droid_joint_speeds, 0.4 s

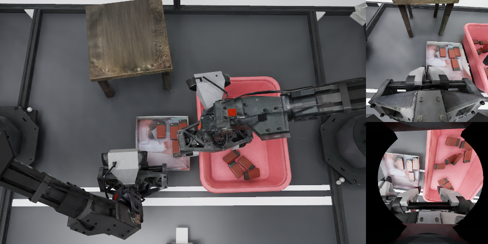R joints 1 14 10 1 66 83, -18 -65 103, -1 3 -100, 16 -99 -3, 55. L joints -27 27 15 -139 -80 40, -31 110 54, 75 4 -66, 5 -100 0, 2. Camera -172 0 795, 29 -1 -96, 0 -100 1

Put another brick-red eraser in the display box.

[0.13, -0.30, 0.42, 0.03, -0.13, 0.02, 0.03, 0.00, 0.00, 0.00, 0.00, 0.00, 0.00, 1.00]
